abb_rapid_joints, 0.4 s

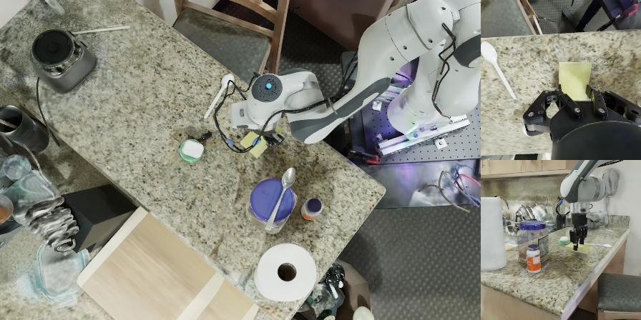R joints 8 2 4 -127 1 130 -34, 518 119 42, 0 0 -100, -70 71 0, 59. Camera 601 573 1401, -1 -27 -96, -100 4 0
MoveAbsJ [8.4,2.3,4.5,-127.5,1.0,130.0,-33.7], vmax, fine, tool0;
g_MoveTo 58.7;

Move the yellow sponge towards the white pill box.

MoveAbsJ [7.7,6.6,3.9,-124.0,0.7,130.6,-34.5], vmax, fine, tool0;
g_MoveTo 18.0;
